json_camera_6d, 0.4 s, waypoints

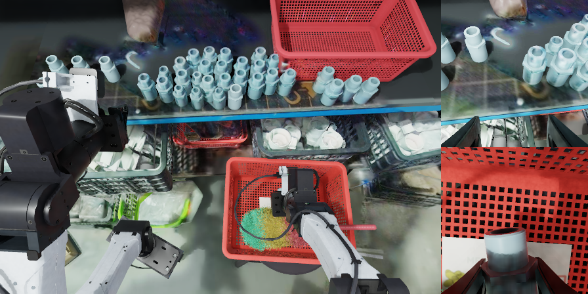R 190 158 808, -1 5 100, 100 -5 1, 35. L -206 -68 493, 4 -55 83, 100 4 -2, 51. Camera 800, 0 -42 -91
{"right": {"position": [0.190, 0.158, 0.808], "rotation": [-0.054, -0.997, 0.051, 0.999, -0.053, 0.010], "gripper": 0.035}, "left": {"position": [-0.206, -0.068, 0.493], "rotation": [0.017, -0.831, -0.556, 0.999, 0.036, -0.024], "gripper": 0.051}}

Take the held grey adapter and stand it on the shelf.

{"right": {"position": [0.190, 0.122, 0.681], "rotation": [-0.273, -0.927, -0.256, 0.938, -0.315, 0.143], "gripper": 0.000}, "left": {"position": [-0.096, -0.024, 0.495], "rotation": [0.297, -0.712, -0.636, 0.747, 0.588, -0.309], "gripper": 0.052}}
